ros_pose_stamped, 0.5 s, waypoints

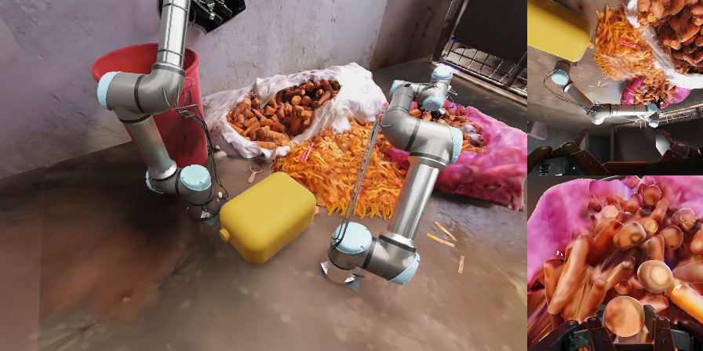R 903 -511 208, 38 -16 -91, -49 -87 -6, 52. L 327 318 713, 15 -84 -53, 98 17 0, 87. Camera -554 -269 980, 63 32 -71, 45 -89 0
right_pose: {position: {x: 0.9026, y: -0.5107, z: 0.2083}, orientation: {x: 0.944, y: -0.255, z: 0.208, w: 0.027}}
right_gripper: {position: 0.0523}
left_pose: {position: {x: 0.3273, y: 0.3184, z: 0.7128}, orientation: {x: 0.562, y: 0.669, z: -0.312, w: 0.374}}
left_gripper: {position: 0.0871}

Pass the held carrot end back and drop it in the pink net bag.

right_pose: {position: {x: 0.9025, y: -0.5120, z: 0.2061}, orientation: {x: 0.944, y: -0.256, z: 0.204, w: 0.029}}
right_gripper: {position: 0.0184}
left_pose: {position: {x: 0.3277, y: 0.3191, z: 0.7133}, orientation: {x: 0.563, y: 0.670, z: -0.311, w: 0.370}}
left_gripper: {position: 0.0872}
